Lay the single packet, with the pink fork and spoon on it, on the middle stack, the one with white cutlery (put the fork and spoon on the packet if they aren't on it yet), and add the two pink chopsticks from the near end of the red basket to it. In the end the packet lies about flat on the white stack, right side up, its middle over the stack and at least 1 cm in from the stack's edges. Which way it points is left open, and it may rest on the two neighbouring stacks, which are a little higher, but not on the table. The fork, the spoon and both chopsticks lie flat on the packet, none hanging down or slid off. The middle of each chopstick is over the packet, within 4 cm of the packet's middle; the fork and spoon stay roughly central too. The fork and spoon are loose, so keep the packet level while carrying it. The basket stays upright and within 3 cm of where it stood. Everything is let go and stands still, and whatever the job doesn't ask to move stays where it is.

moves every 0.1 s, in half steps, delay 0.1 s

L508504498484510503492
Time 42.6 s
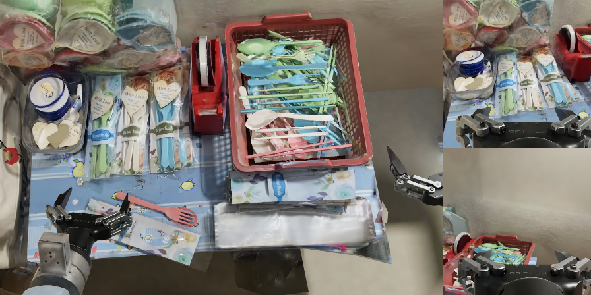C571 R582707327469527591595500532104e584688170 L446747315508559580599501489104e440694166

L518508496468520504492
L524496507461528508483
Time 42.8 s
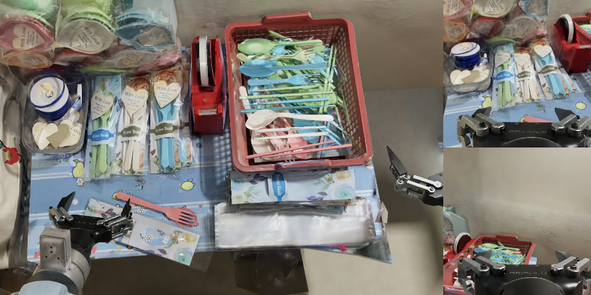C571 R582707327469527591595500532104e584688170 L448749314511566575599499486100e433693169

L528510496449538519487e138330779
L524526479434544528481e204278844
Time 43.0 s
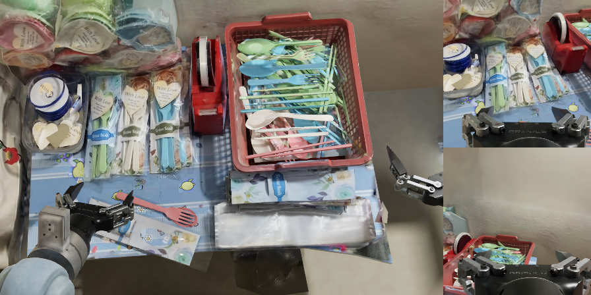C571 R582707327469527591595500532104e584688170 L453747317518570569598497478090e410689182

L490540463424548540487e285232878
L448550455425552552481e371198871
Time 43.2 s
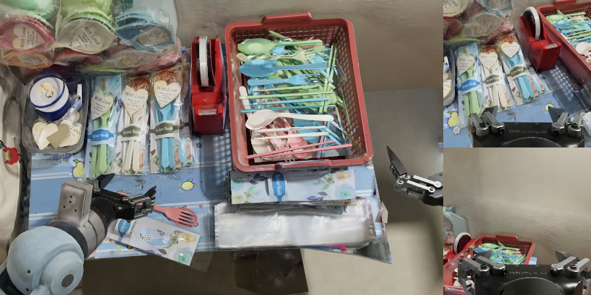C571 R582707327469527591595500532104e584688170 L468746318530579554592493461077e389677211

L414554456427556562487e451172861
L385550466436564568482e515148844
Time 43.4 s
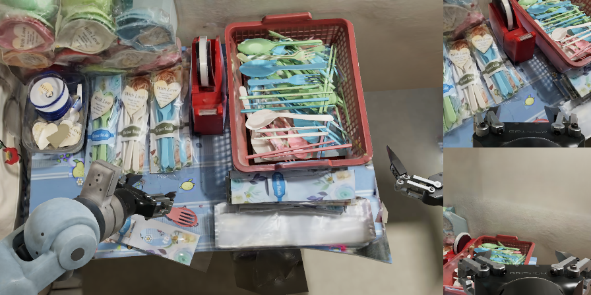C571 R582707327469527591595500532104e584688170 L475748316533584543587491451069e383668227

L360542482448572574488e567152813
L341532502464580575485e596180760
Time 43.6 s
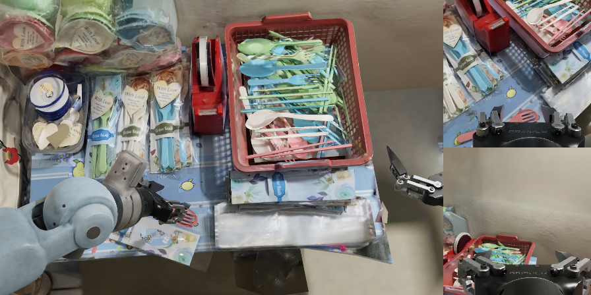C571 R582707327469527591595500532104e584688170 L483751310535590527577489437059e384656247

L327522525480586571491e612218708
L339510543492586561487e619268653
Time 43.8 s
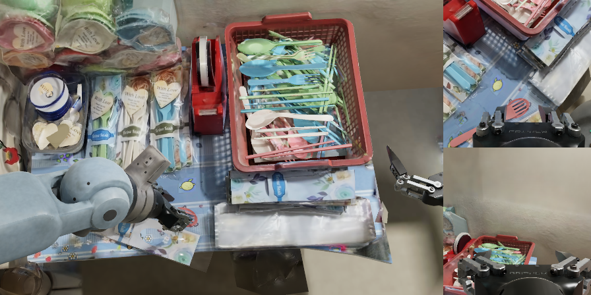C571 R582707327469527591595500532104e584688170 L482755306529595511561490422051e390639266

L381500549501582545491e618332607
L454498536505568525487
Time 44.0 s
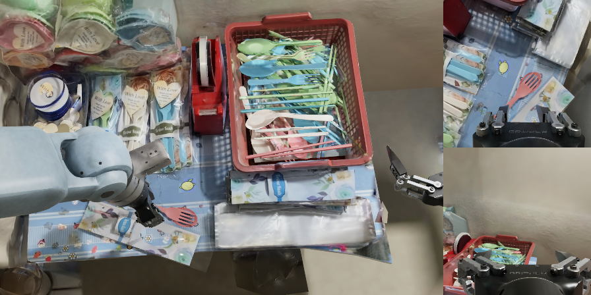C571 R582707327469527591595500532104e584688170 L469755310514599502535497406044e401620280

L508510500498564513491
L516510501500562510487
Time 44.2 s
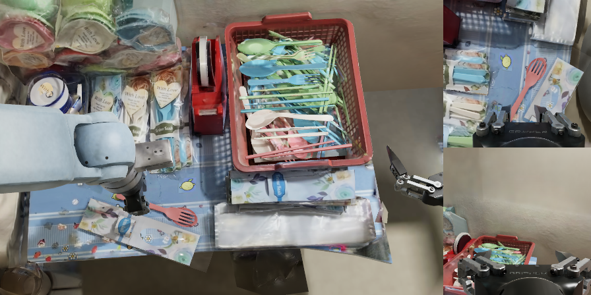C571 R582707327469527591595500532104e584688170 L467756312507600500510500401036e410612286

L513508505502560510491e587468535
L513506502502548508491e573474526
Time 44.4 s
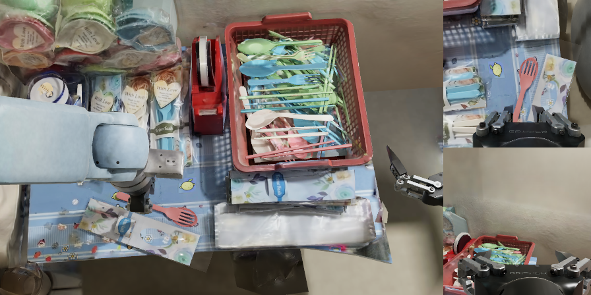C571 R582707327469527591595500532104e584688170 L470757312504600499488500401029e418609290

L505504505504536507495
L499502504501518504500
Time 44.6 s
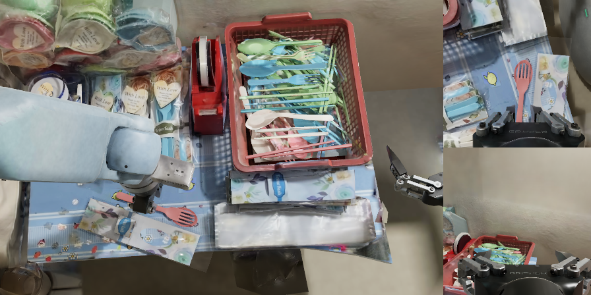C571 R582707327469527591595500532104e584688170 L471757312501600500471500404024e425607292

hold
L495500505
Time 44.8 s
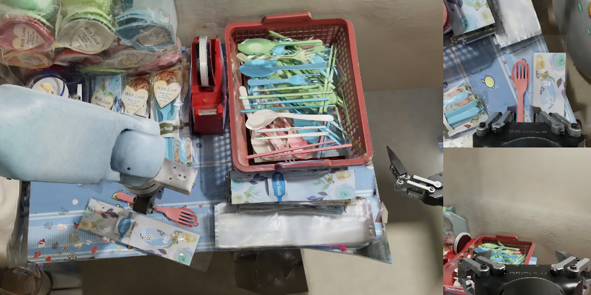C571 R582707327469527591595500532104e584688170 L472758312500600499467499406023e427606293

L499500504
hold
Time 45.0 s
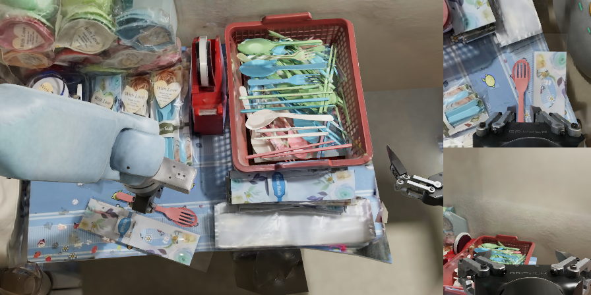C571 R582707327469527591595500532104e584688170 L472758312500600499467499406023e427606293

hold
hold
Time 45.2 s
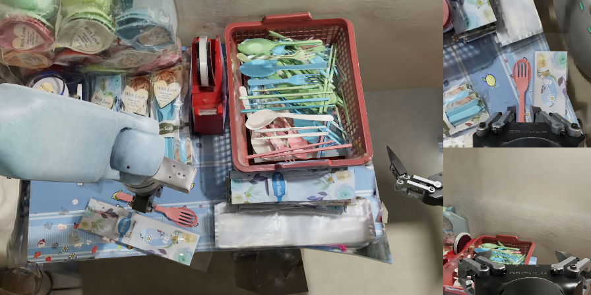C571 R582707327469527591595500532104e584688170 L471758312500600499467500406023e427606293

hold
R491510504489494496494 L498522500
R481520506478490492494 L496546501
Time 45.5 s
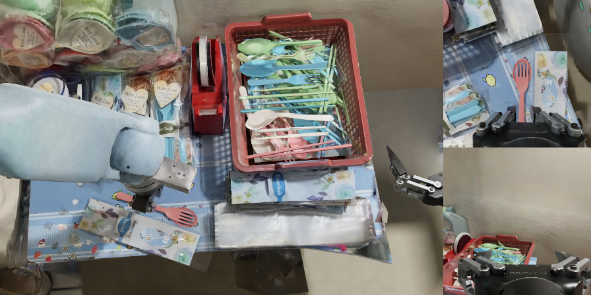C571 R581709327468531590594501533103e586688171 L472759313500600500467500406023e428608293

R466522513469482486485 L495554495
R456530515460476482488e616480577 L497548496
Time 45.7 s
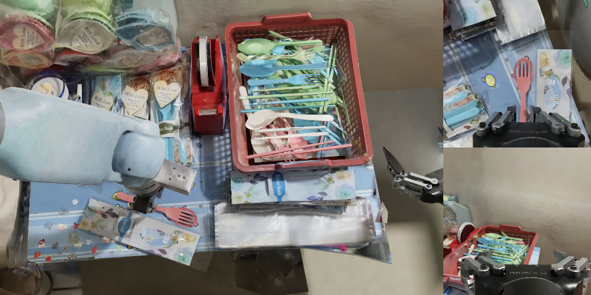C571 R580711328466539585593501537097e592687174 L471763313500600500467500406023e428610294

R455530517459474478481e646458605 L500530500e487538498
R455534517458474474487 L500518498e483528497
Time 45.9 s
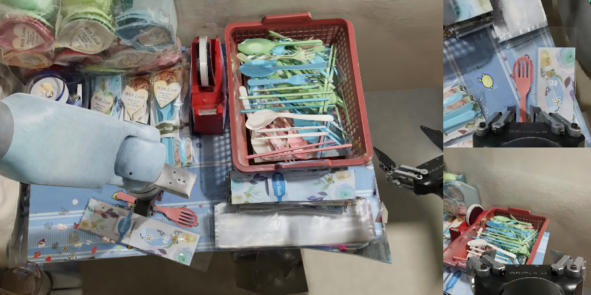C571 R575715329462555575590502544087e605683183 L471767313500600500466500406023e428614294

R454540515458472472481 L502510498
R462560506452468463487e678244744 L502508500
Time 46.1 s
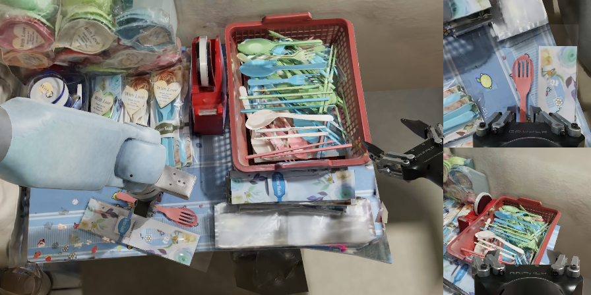C571 R569716332459565564585502552076e624670197 L471768312500600500466500406023e427616294

R475562505460462461481e586290736 L500506500
R486558511463456460487e527320725 L502506498
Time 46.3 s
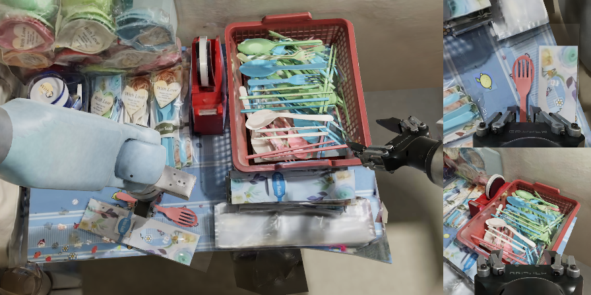C571 R560722332458577548577503563063e639650220 L471769313500600500467500406023e427617294

R497558515470446461483e498360700 L502504498500500500477
R510558520476434460488e480390684 L502502500500500500477
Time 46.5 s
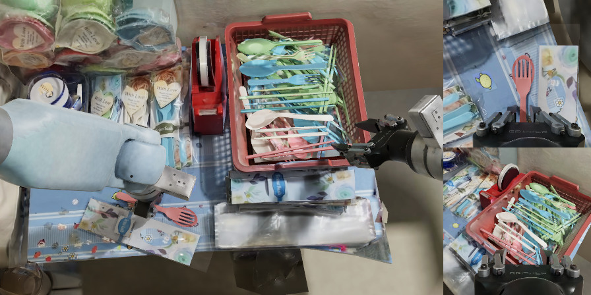C571 R555724332457580541572503569055e641645230 L471769313500600500467500406018e427617294

R526556525484422460486e472410665 L502502500500500500486e489508496
R529550531491416467491e462432646 L502502498500500500490e489510496
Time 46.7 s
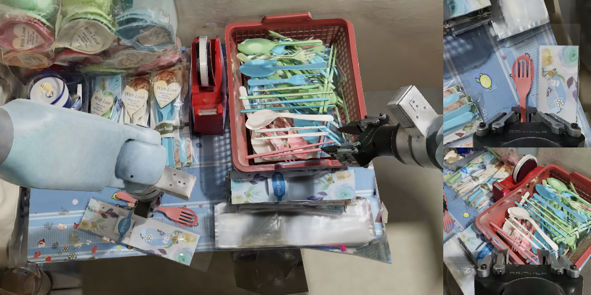C571 R551730332455585527556503583044e639639244 L471769313500600500466500406011e427618294

R525542532497416474488e458454625 L501476494500498498490
R517532531499428484491e454482597 L496450491500500500490
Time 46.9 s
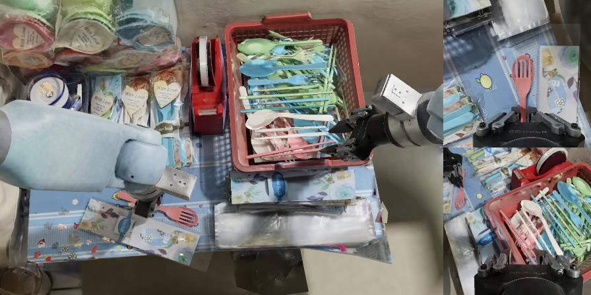C571 R551733333456588515534501594039e636636253 L471769312500600500466500406011e426617293

R497528523499444494488 L474450462
R485528517500448500492 L457466431
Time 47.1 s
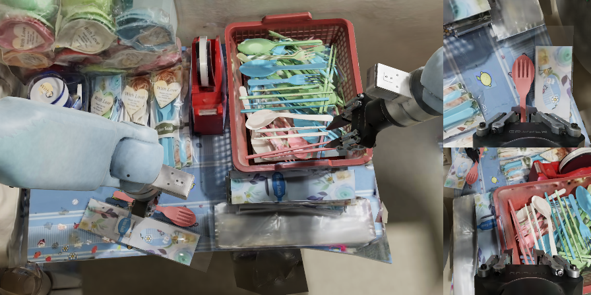C571 R550737336457590501505501600030e630635265 L469762311500600501467501406011e422613292

R489520515500460500492 L456488425
R497514513502474498495 L470498445
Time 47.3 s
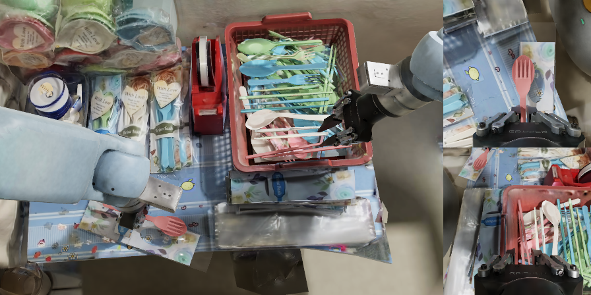C571 R548739336457590496491501600026e627636269 L465761304500600500467500406011e419611290

R502506510502488498500 L487500474
R501502504 L496498489e502494500
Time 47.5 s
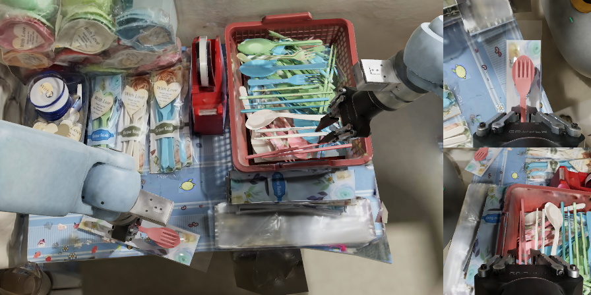C571 R548740337458590493483500599023e625637272 L462762300500600500467500406011e416610289

Le506494501
hold
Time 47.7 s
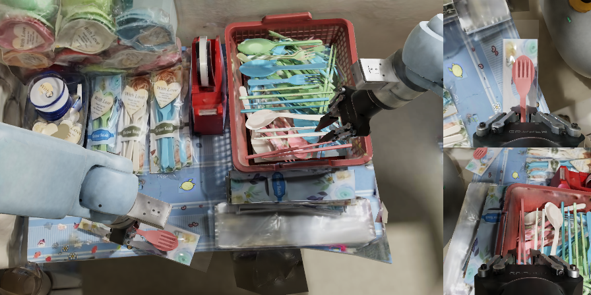C571 R548740338458590493483500599022e625637272 L462761299500600500467500406011e416609289

hold
hold
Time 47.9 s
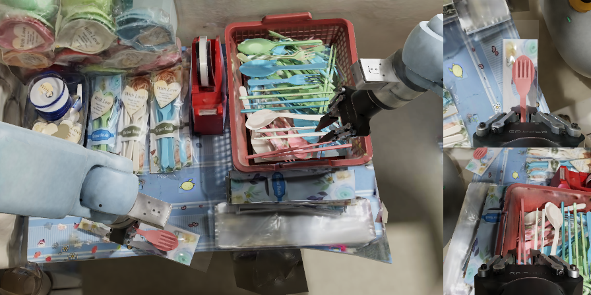C571 R548740338458590493483500599022e625637272 L462761299500600500467500406011e417609289

hold
hold
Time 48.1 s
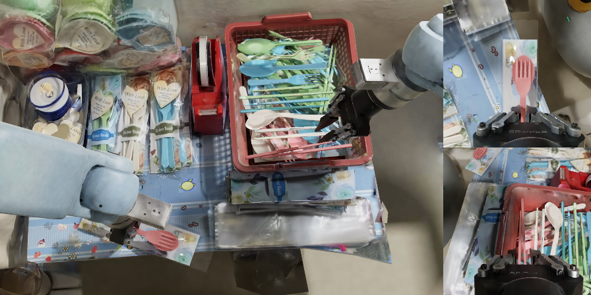C571 R548740338458590493483500599022e625637272 L462761299500600500466500406011e417609289

hold
L500524500
L502546500
L500540498
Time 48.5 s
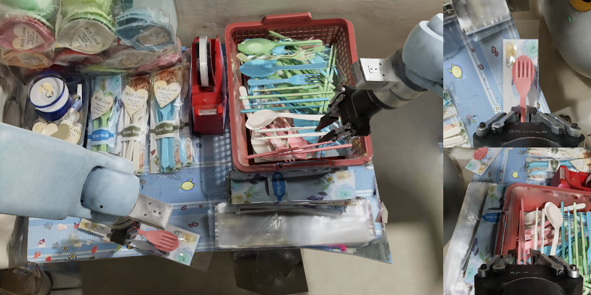C571 R548740338458590493483500599022e625637272 L462764299500600500466500406011e417611289

L498520500
L498508502500500500516e518498507
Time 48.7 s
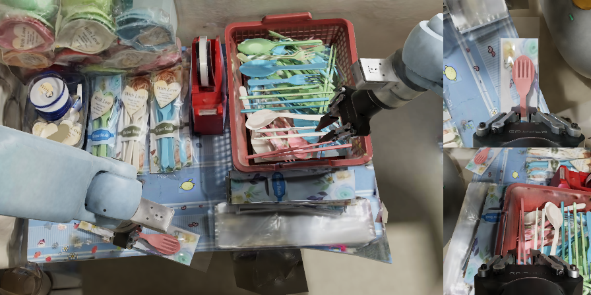C571 R548740338458590493483500599022e625637272 L462767299500600500466500406011e418614290

L500506502500500500516e520494508
L497504505500500502513
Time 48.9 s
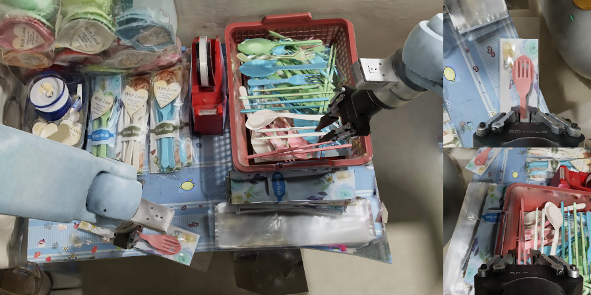C571 R548740338458590493483500599022e625637272 L463768298500600499466499406017e419614291

L497502505
L498492502502500500513
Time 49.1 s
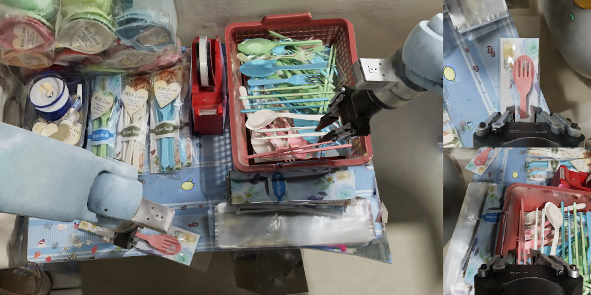C571 R548740338458590493483500599022e625637272 L463768299500600499466500406026e420614291

L498484502500500500512
L499486506500500500540
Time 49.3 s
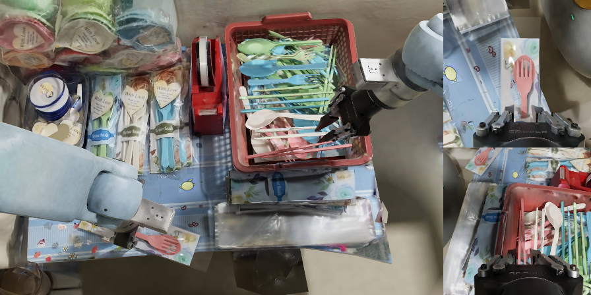C571 R548740338458590493483500599022e625637272 L463767299500600500466500406032e420613291

L500494512500500500540
L501498506500500500533
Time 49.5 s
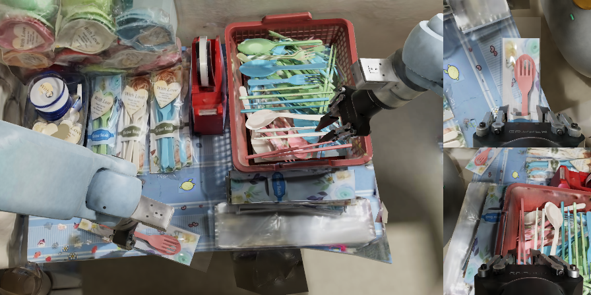C571 R548740338458590493483500599022e625637272 L463766299500600500466500406055e420612291

L502500508502500500515
L503510504502500500505
